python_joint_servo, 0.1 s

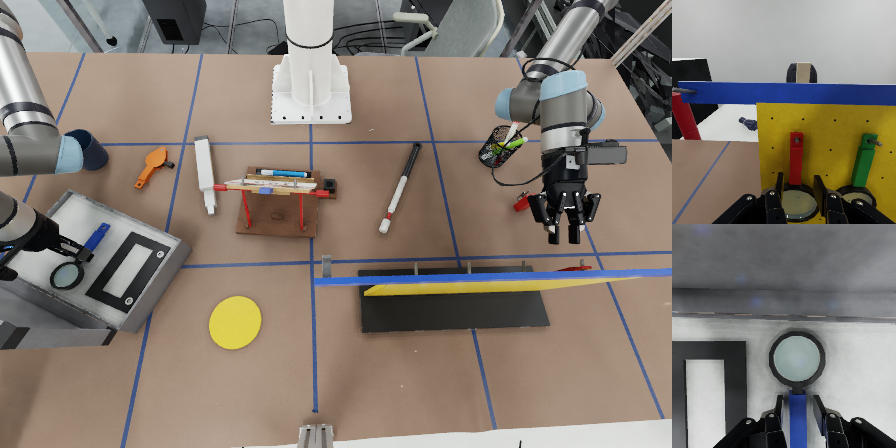R joints 63 -76 84 -73 127 60, 578 -552 78, 0 0 -100, -41 -91 0, 40. L joints -47 -91 -97 -154 -66 304, 642 504 237, 90 -1 -43, -1 -100 0, 40. Camera 849 3 804, -41 7 -91, 6 100 5
right.servo_j([1.097, -1.318, 1.460, -1.282, 2.225, 1.049])
right.gripper.move(0.040)
left.servo_j([-0.826, -1.590, -1.692, -2.681, -1.154, 5.299])
left.gripper.move(0.040)

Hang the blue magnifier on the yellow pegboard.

right.servo_j([1.095, -1.317, 1.460, -1.282, 2.225, 1.048])
left.servo_j([-0.826, -1.590, -1.694, -2.681, -1.154, 5.300])
